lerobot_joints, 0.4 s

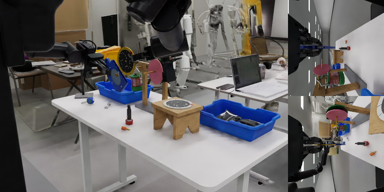R joints -36 -63 66 -96 135 16 -50, 365 -96 323, -1 95 -30, -100 -1 0, 4. L joints -4 18 -2 -83 179 8 87, 365 89 235, 1 -95 -31, 100 1 0, 12. Camera -436 -1059 540, 64 71 -30, 75 -67 -1
{"right_j1.pos": -36.1, "right_j2.pos": -63.2, "right_j3.pos": 65.8, "right_j4.pos": -96.4, "right_j5.pos": 134.8, "right_j6.pos": 16.2, "right_j7.pos": -49.6, "right_grip.pos": 4, "left_j1.pos": -3.5, "left_j2.pos": 18.1, "left_j3.pos": -2.3, "left_j4.pos": -83.4, "left_j5.pos": 179.0, "left_j6.pos": 8.0, "left_j7.pos": 86.7, "left_grip.pos": 12}

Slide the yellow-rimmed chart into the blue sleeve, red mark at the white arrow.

{"right_j1.pos": -36.0, "right_j2.pos": -61.4, "right_j3.pos": 66.3, "right_j4.pos": -95.4, "right_j5.pos": 135.8, "right_j6.pos": 16.1, "right_j7.pos": -48.8, "right_grip.pos": 0, "left_j1.pos": -3.5, "left_j2.pos": 18.1, "left_j3.pos": -2.3, "left_j4.pos": -83.4, "left_j5.pos": 179.0, "left_j6.pos": 8.0, "left_j7.pos": 86.7, "left_grip.pos": 0}
